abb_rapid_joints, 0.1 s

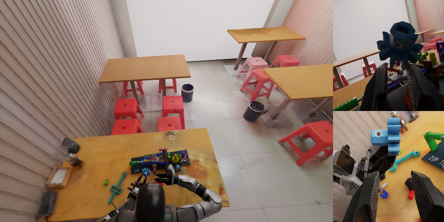R joints -27 -61 40 -27 89 14 24, 217 5 155, 22 97 -5, 77 -21 -60, 34. L joints 2 61 -45 -24 -6 -34 36, 231 83 154, 83 -48 27, -41 -87 -27, 19. Camera -74 -67 1085, 67 -2 -74, -6 -100 -3
T_ROB_R: MoveAbsJ [-26.8,-61.4,39.5,-27.0,88.9,13.6,24.3], vmax, fine, tool0;
T_ROB_R: g_MoveTo 34.0;
T_ROB_L: MoveAbsJ [1.5,61.1,-44.9,-24.1,-5.5,-34.5,36.1], vmax, fine, tool0;
T_ROB_L: g_MoveTo 19.3;

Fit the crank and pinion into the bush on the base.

T_ROB_R: g_MoveTo 34.8;
T_ROB_L: MoveAbsJ [2.3,60.8,-45.7,-24.8,-5.6,-34.3,36.2], vmax, fine, tool0;
T_ROB_L: g_MoveTo 6.0;
